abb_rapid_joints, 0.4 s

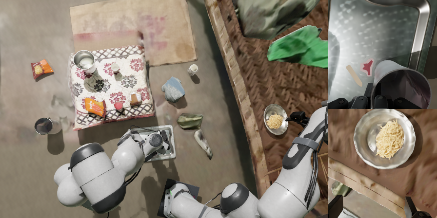R joints -17 15 -16 -69 4 83 -1, 536 -579 592, 0 0 -100, -52 -85 0, 85. L joints -22 15 -23 -156 -9 167 21, 251 -11 99, -12 -7 -99, -83 -54 14, 7. Camera 289 115 1386, 17 -10 -98, 28 -95 15
T_ROB_R: MoveAbsJ [-16.9,14.8,-16.1,-68.9,4.2,83.0,-1.3], vmax, fine, tool0;
T_ROB_R: g_MoveTo 85.3;
T_ROB_L: MoveAbsJ [-22.1,14.6,-22.9,-156.4,-9.1,167.3,21.0], vmax, fine, tool0;
T_ROB_L: g_MoveTo 7.3;

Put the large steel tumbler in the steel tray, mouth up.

T_ROB_R: g_MoveTo 85.9;
T_ROB_L: MoveAbsJ [-22.2,14.8,-22.9,-156.0,-8.4,167.4,20.3], vmax, fine, tool0;
T_ROB_L: g_MoveTo 28.1;
